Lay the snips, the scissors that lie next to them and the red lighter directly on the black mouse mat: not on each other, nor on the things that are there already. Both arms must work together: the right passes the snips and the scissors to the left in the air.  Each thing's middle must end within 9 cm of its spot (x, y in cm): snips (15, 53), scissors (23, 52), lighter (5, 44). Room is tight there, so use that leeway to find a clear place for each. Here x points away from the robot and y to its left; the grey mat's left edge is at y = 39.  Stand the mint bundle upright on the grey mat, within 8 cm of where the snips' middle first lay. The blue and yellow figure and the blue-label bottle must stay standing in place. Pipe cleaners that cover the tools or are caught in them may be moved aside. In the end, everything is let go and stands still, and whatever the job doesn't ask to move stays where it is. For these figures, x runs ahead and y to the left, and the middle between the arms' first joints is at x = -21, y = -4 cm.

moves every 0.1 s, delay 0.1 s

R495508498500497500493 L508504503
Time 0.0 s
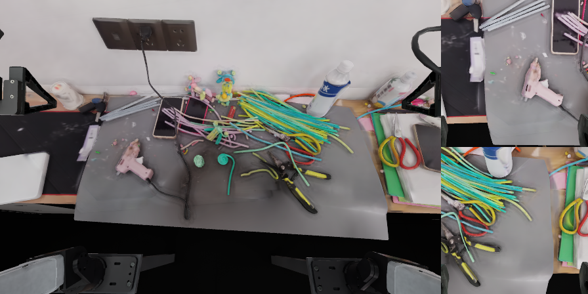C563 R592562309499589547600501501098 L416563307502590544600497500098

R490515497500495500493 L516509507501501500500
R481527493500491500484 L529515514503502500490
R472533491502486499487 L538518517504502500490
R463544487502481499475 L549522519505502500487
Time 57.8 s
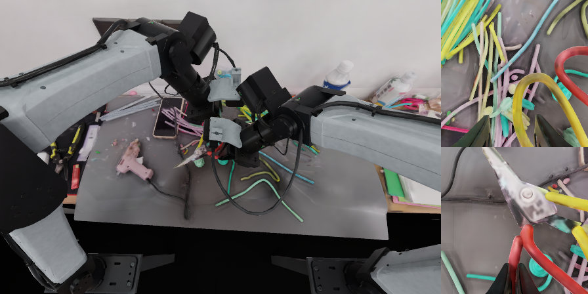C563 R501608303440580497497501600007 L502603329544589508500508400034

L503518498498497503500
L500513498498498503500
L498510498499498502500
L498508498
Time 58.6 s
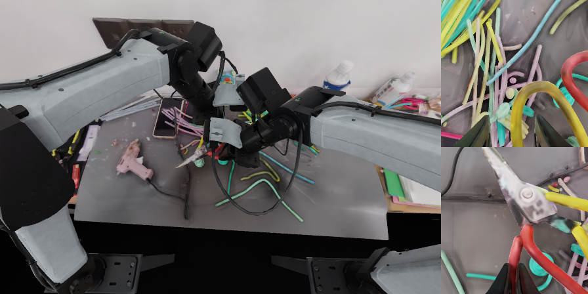C563 R501609303440580497497501600007 L502608329542590507502506400034

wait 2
L500498500
L500498499
L500498499
L500498500
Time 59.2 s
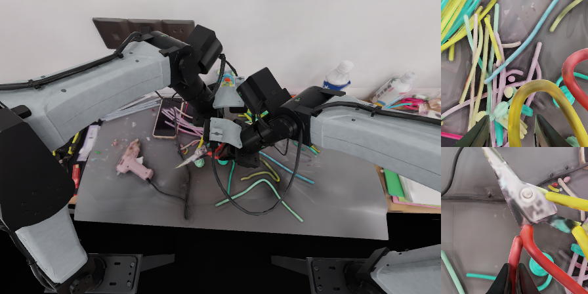C563 R501609303440580497497501600007 L502609328542591507503506400034

L500497500
L500497500
L500497500
L500497500
L500497500
L500497500
L500497500
L500497500
L500497500
L500497500
L500497500
L500498500500500500465
L500498500500500500465
L501499501500500500490
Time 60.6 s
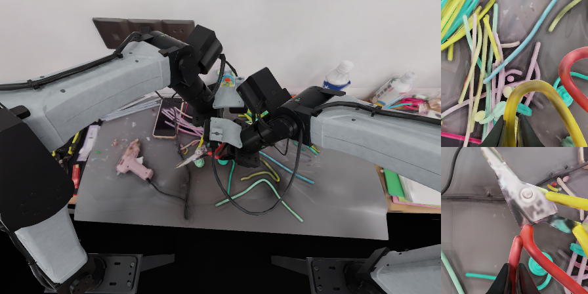C563 R501609303440580498497501600007 L502608328542591506503506400009

L500499502501500500491
L500499502501501500491
L500499501501501500491
L500499502
hold
L500499502
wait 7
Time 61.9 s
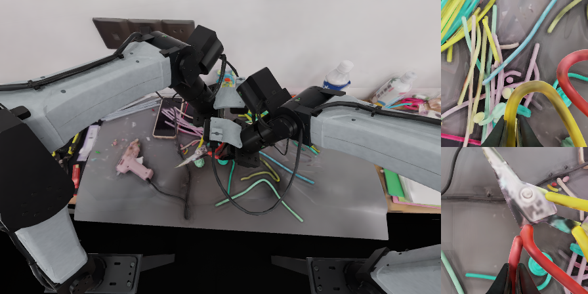C563 R501609303440580498497501600007 L503608328542591506502506400009

hold
hold
R500499499499500501518
R500499499499500501518
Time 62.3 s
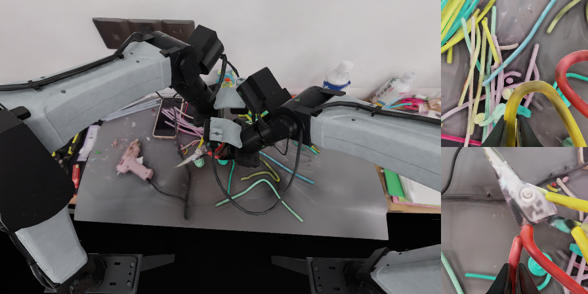C563 R501609303440580498497501600010 L503608328542590507501507400009

R500500499500500500513
L499503498
L499503497497498500492
L500503497498498500492
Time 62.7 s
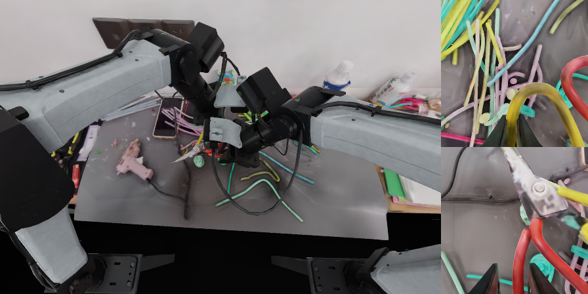C563 R501609303439579497497501600023 L503607329542590508500508400008

R506493501 L500503498
R512486501 L499503497
R515478504502502500500 L499503498
R517469507504503501500 L499503497
R515469510506505501500 L489503498
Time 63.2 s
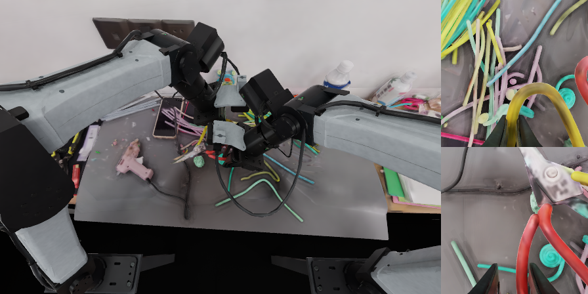C563 R505608300443582493498507600023 L503607328542590508502507400008

R512473512507507500500 L479502498
R509478512507508499500 L462497501500499500492
R510481512506509498500 L450489504
R511483512505512497500 L438487504502491497492
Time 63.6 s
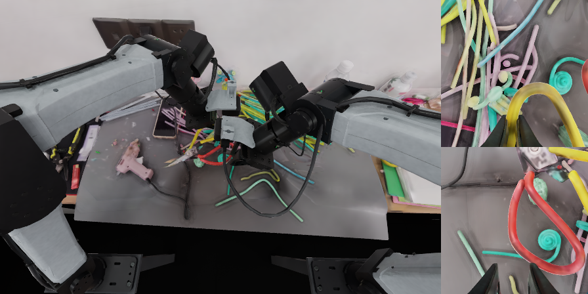C563 R509604300444583497502505600023 L492610328540592506506504400008

R512483511504514496500 L432490501501483496492
R508486512503521494500 L433494500500475495492
R502489512503526493500 L437496500498470495492
R491495513502533492509 L439498499497466494492
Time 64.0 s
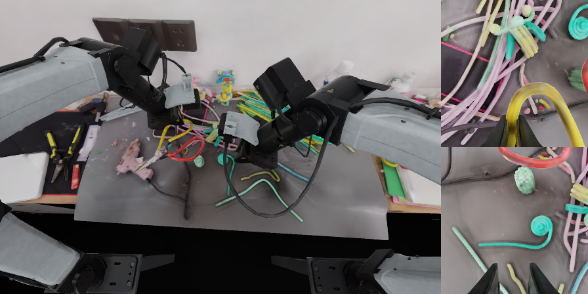C563 R511603302450587505518505598023 L469608328539591517530505405008

R480498514502538491509 L438499500497464494492
R475500517500543491510 L437500501497462494492
R473503522500546491506 L436500501497462494492
R475504523499548492509 L435501501497462495492
